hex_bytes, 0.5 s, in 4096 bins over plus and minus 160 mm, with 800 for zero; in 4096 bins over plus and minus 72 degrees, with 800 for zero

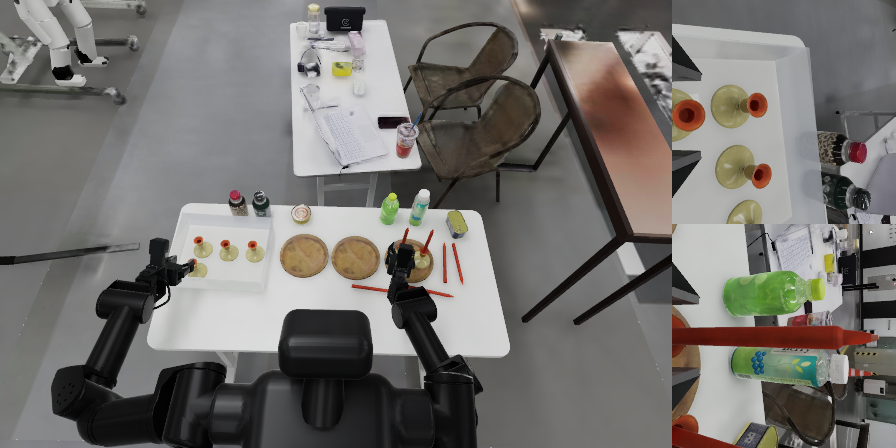R 257 1248 714, 20 34 92, 98 -1 -21, 49. L -478 1198 626, 15 64 75, 98 1 -20, 54. Camera 1338, 2 84 55, 100 -2 0

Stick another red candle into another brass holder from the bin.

7879125387546F09668958008008008008008007D1
